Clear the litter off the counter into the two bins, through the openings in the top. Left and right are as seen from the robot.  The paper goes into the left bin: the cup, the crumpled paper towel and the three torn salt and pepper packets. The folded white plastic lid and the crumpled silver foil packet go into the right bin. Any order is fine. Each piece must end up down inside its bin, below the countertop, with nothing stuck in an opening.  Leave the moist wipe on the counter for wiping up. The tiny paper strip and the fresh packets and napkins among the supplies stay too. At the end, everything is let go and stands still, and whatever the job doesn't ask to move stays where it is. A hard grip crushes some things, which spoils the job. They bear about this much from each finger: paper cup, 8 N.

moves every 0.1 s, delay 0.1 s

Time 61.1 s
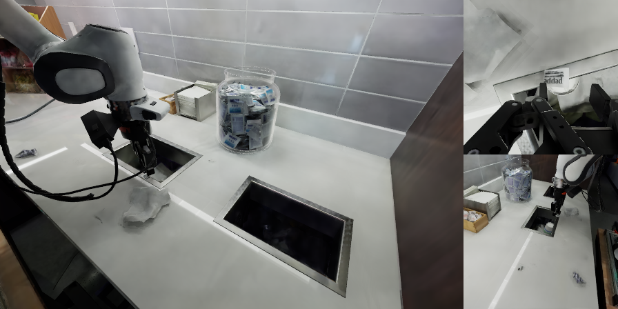C537 R439598357497600498436500577050e371454303

R500497486502499497500
R500497489502499497500
R499497492502500497500
R498496495502500497500
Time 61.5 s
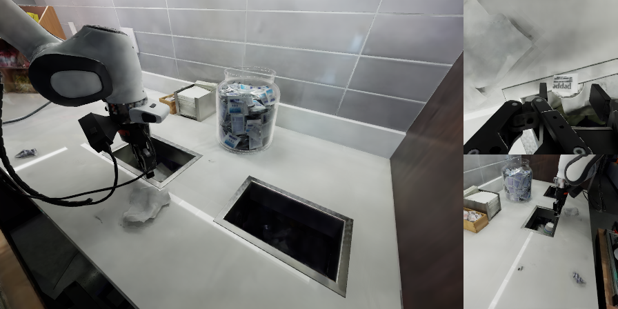C537 R439598354497600498435500576050e370454302

R498496496502500497500
R498496497502500497500
R498496497
R497497497
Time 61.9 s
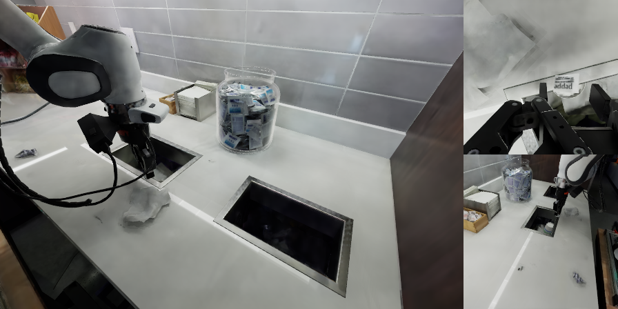C537 R439598354498600499435500576050e370454302

R497497497
R498498499
hold
hold
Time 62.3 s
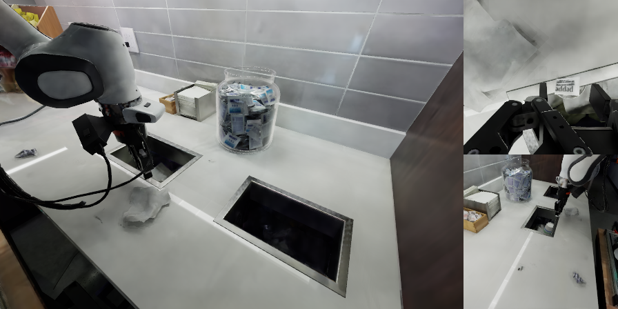C537 R439597352500600500435500576050e368453301

R500501502
R500502502
R501502501
R501502501
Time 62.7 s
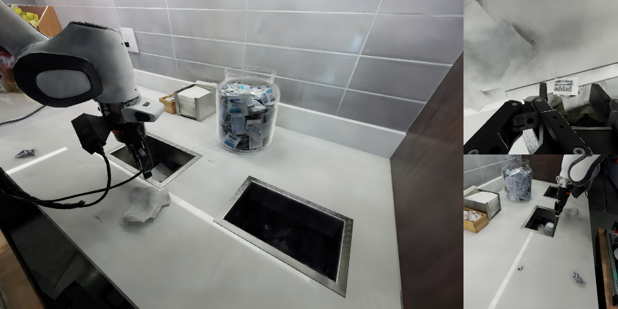C537 R438597353500600500435500576050e368453301

R501502501
R501502501
R501502501
R501506501499499501500
R501511502499497501500
R502513502
R503513503
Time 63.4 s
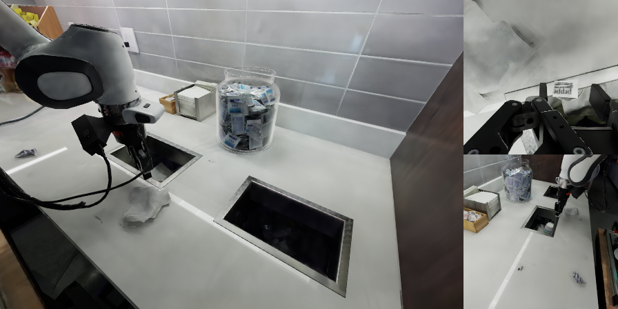C537 R438599353499600499434500575050e369453301

R503510502
R504507503
R504504503
R504502503
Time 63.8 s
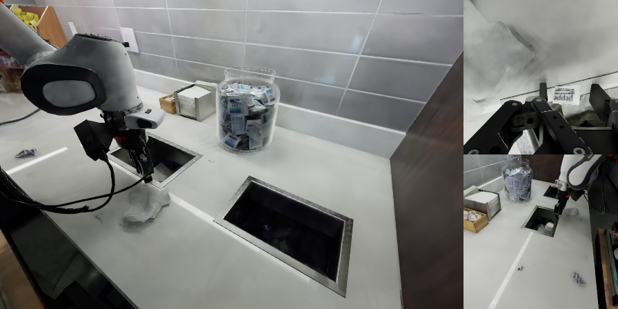C537 R438601353499600499434500575050e371454303

R504501503
R504500502
R504500502
R503500502
R502501501500499500460
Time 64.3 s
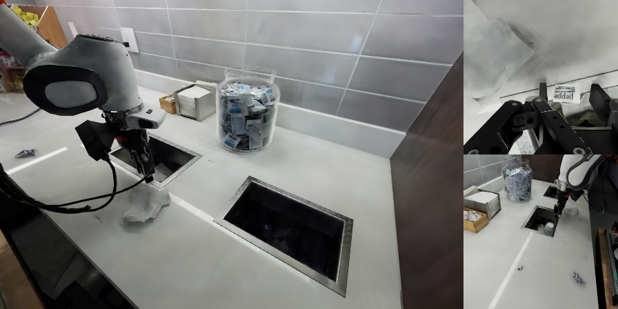C537 R438601353499600499433500575050e371454303

R501501500500500500460
R500501499500500500460
R498502498500500500464
R497503498499500500472
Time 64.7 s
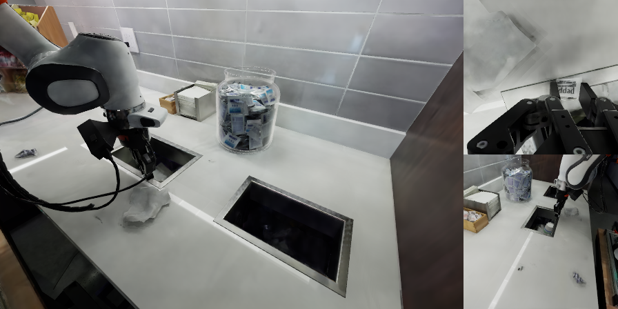C537 R439601354500600500433500574029e371454303

R498503498500500500472
R498503498500500500472
R498503498
R498503498
R498503498
R498503498
R498492498
R498481498
R496469505
R495457512
R494459511
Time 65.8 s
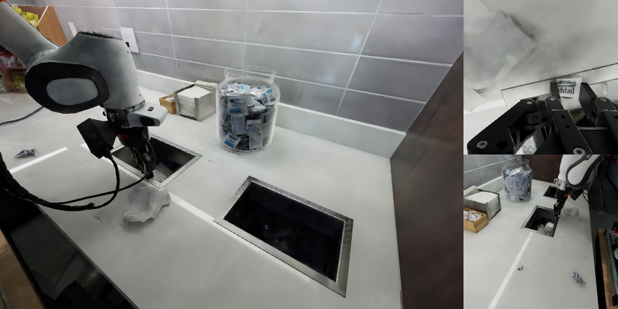C537 R439599354500600500433500574029e370454303

R495466509
R495477504
R496484501
R496488500499503501490
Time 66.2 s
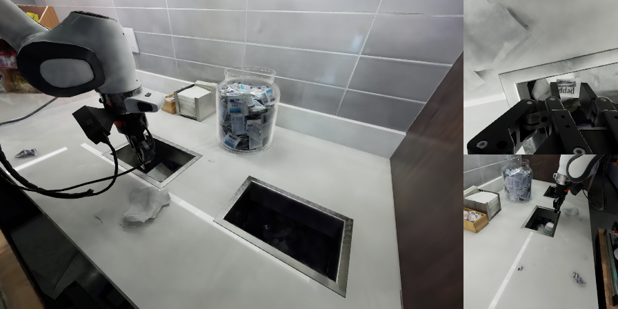C537 R439593357501600500431500573029e366452300

R496488500499503501490
R497488501
R498490502
R499494501
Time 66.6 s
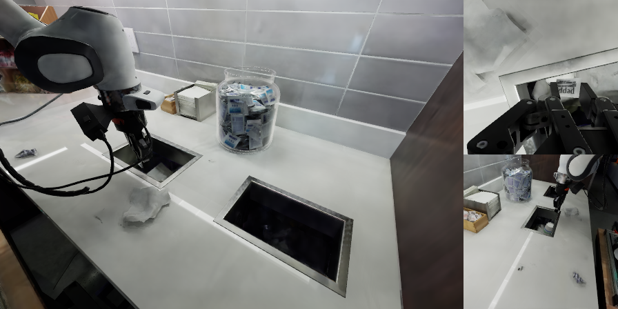C537 R438591357500600500433500574029e365452300

R500498500
hold
R500503500
R500503500
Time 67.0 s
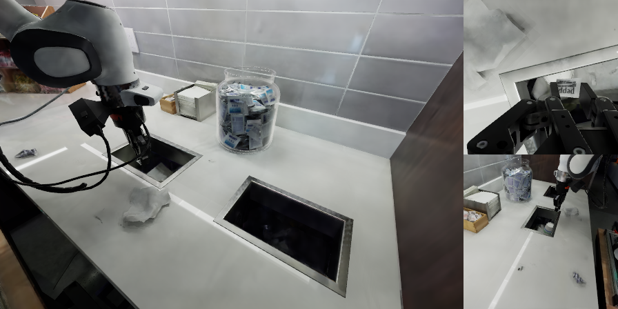C537 R438589357500600500433500575029e364452299

R501503500
R501503500
R501503500
R501502500
R501502500
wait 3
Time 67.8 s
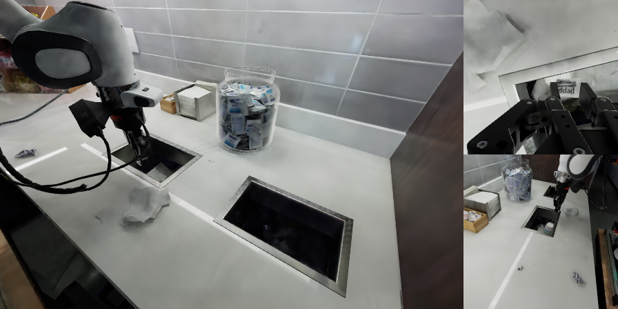C537 R438590357499600499433500575029e364452299

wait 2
R501499507
R499498513
R496503527500499500490
R492509538
R491514546499498501490
R493514538
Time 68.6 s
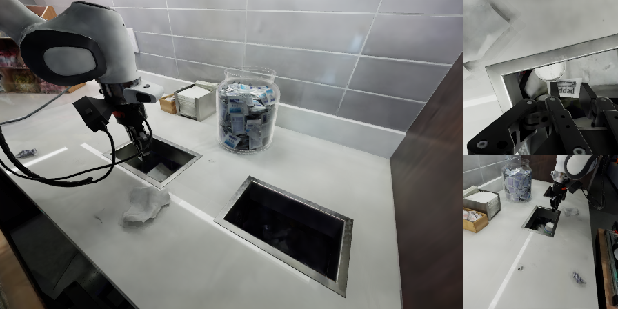C537 R436590364500600500433500574029e366452301

R497517530499498500490
R500520522499498499490
R502524516
R502528513500498499490
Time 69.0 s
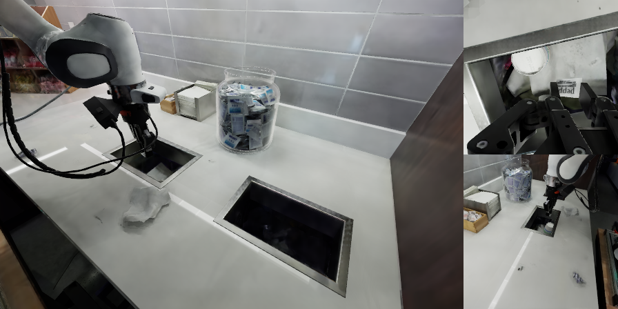C537 R434596373499600499431500573029e371455307

R502523509500498499522
R502516506500499499522
R503496504500499499522
R503478504500499498514
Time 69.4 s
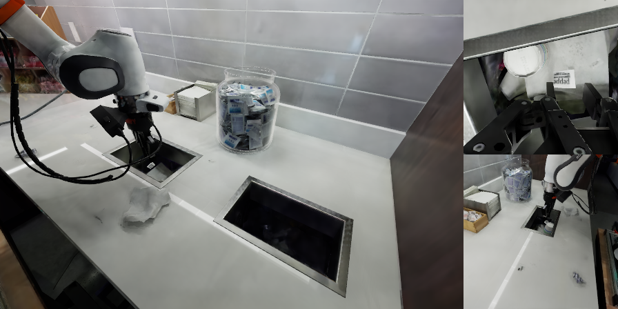C537 R434602375498600499431499572046e374457310

R491462510500498498500
R477451514500496499500
R475458510499497500500
R480470504
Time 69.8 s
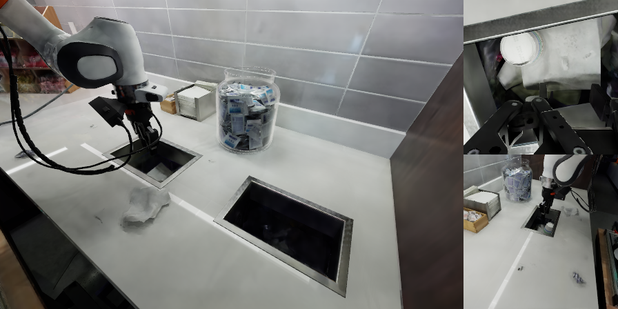C537 R433594379499600500429500570051e371456309

R488484497
R493494493
R494498493
R495498494
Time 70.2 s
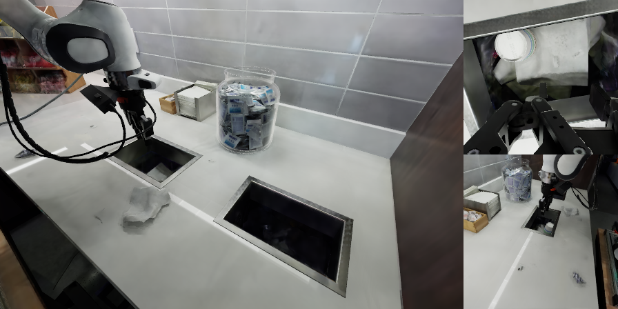C537 R430589380500600499428500570051e367454306

R496497495
R497497497
R498497498
R499498499
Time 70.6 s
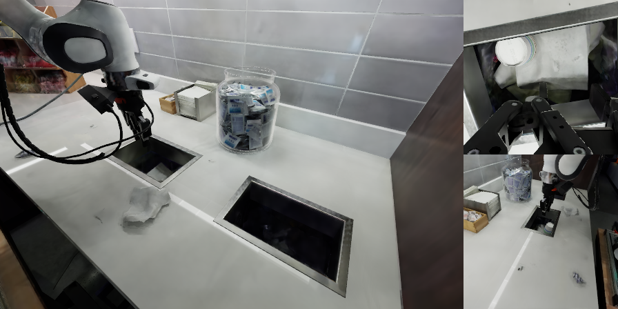C537 R429588379499600499429500570051e367454306

hold
hold
hold
R501501501
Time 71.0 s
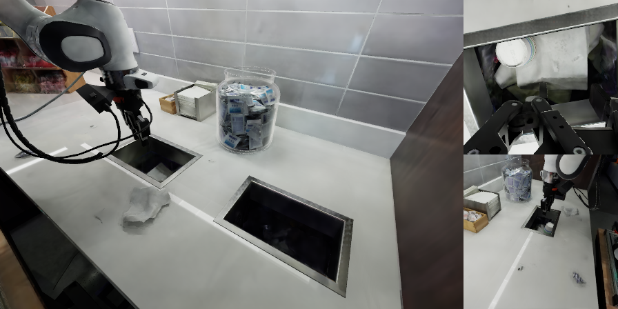C537 R429588379499600499429500570051e366454306

R501501501
R501501501
R501501501
R501501501
R501501501
R495502509e501501504
R479503529500498500500e501503511
R453505556500496500500e499506521
R422507583500495500500e496510533
R393510600500493500500e492514544
R417510577500495500500e494512536
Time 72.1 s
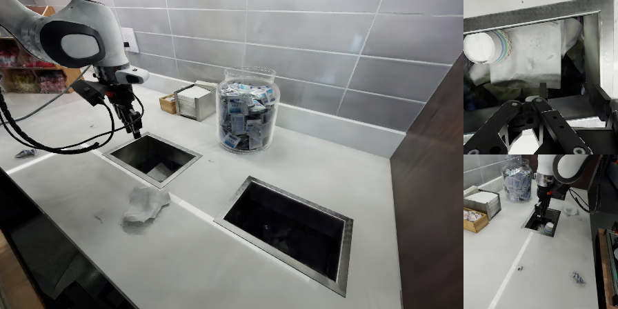C537 R410588397499600500425499566051e364455311

R406512573499495499500e490514539
R400513565499495499500e486516540
R388513562499495498500e480517541
R388513553498495498500e478517538
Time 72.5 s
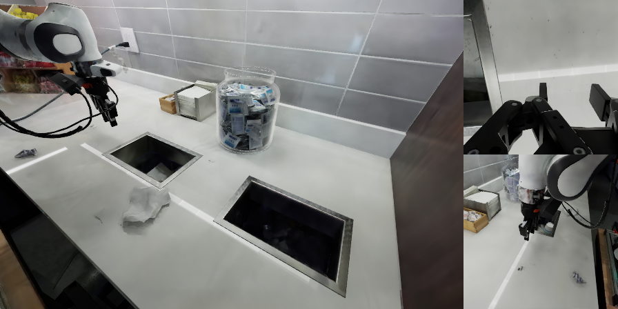C537 R382590415498600501422498562051e360457319

R416511537498496498500e482515530
R457508522499498497500e491511521
R491505513
R509504508499501497500
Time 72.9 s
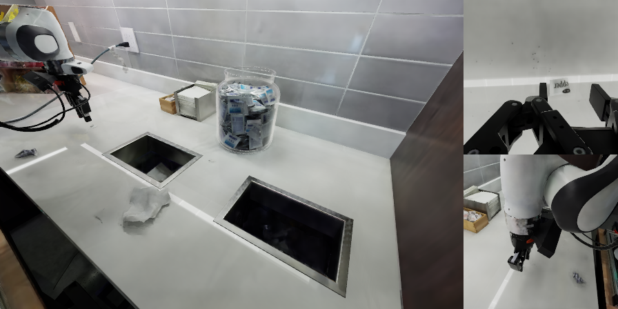C537 R353593425498600500419498559051e354460327

R511502506
R508502505
R506502505
R503503504
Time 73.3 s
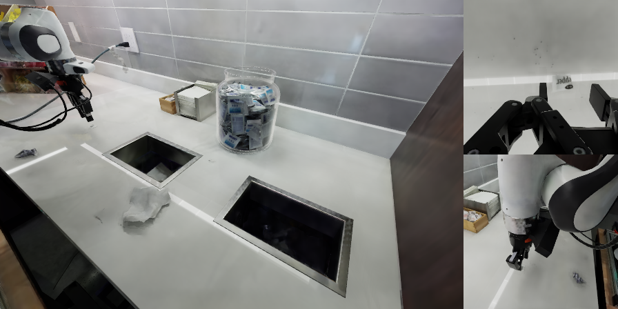C537 R356593426499600499419499559051e354461327

R501503503
R500502502
hold
hold
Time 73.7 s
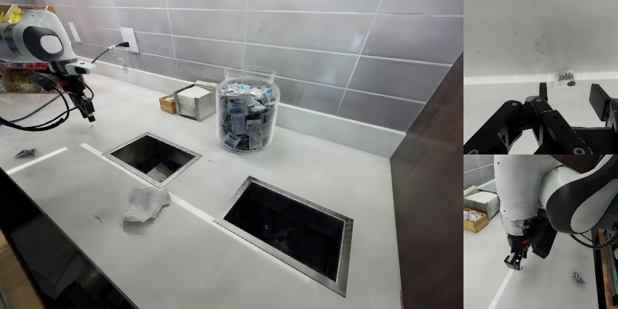C537 R356594427500600499420501559051e354461329

hold
hold
hold
hold
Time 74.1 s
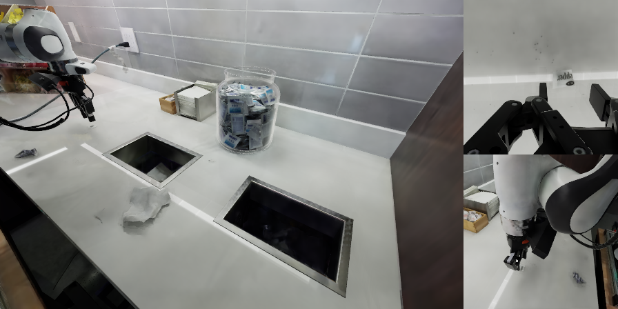C537 R356594427500600499419500559051e355462329

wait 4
R500507498500494500500
R500515497500488500500
R500520497500488500500
R500522498501491501500
R501520501502495501500
R500517502502496501500
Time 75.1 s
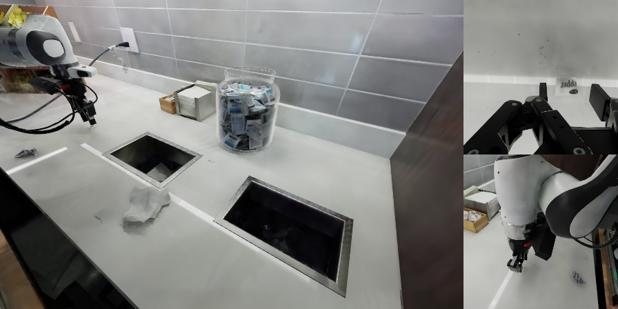C537 R356598426500600497415502553051e355463331

R500513503503497501500
R500510503503497500500
R500508504503497500500
R500506503503498500500
